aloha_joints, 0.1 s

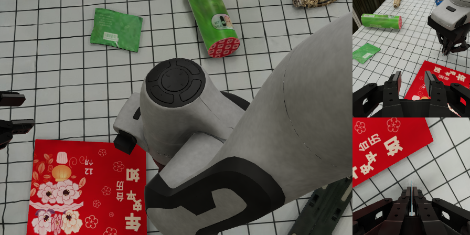R joints 14 17 17 -146 -16 162 -57, 377 -1 38, 1 0 -100, 84 -54 1, 2. L joints -28 -12 43 -152 -58 131 86, 433 225 208, 27 -70 -66, -94 -34 -3, 36. Camera 96 24 871, 42 -4 -91, -10 -100 0
[-0.486, -0.218, 0.755, -2.657, -1.019, 2.289, 1.503, 0.42, 0.238, 0.299, 0.295, -2.545, -0.283, 2.822, -0.995, 0.03]

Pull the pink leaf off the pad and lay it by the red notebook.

[-0.486, -0.218, 0.755, -2.657, -1.019, 2.289, 1.503, 0.42, 0.251, 0.216, 0.296, -2.561, -0.108, 2.765, -0.684, 0.00]
